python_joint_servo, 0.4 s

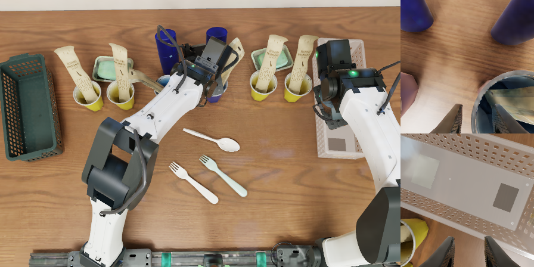R joints 4 97 75 -58 22 75, 345 -299 157, 20 -38 -90, -96 -28 -9, 26. L joints -32 124 96 -38 -13 -38, 455 22 83, 45 -1 -89, 16 -98 9, 26. Camera 41 30 900, 32 0 -95, -2 -100 0
right.servo_j([0.076, 1.685, 1.316, -1.008, 0.381, 1.311])
right.gripper.move(0.026)
left.servo_j([-0.553, 2.158, 1.671, -0.661, -0.219, -0.668])
left.gripper.move(0.026)

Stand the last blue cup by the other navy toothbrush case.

left.servo_j([-0.503, 1.807, 1.484, -0.722, -0.184, -0.625])
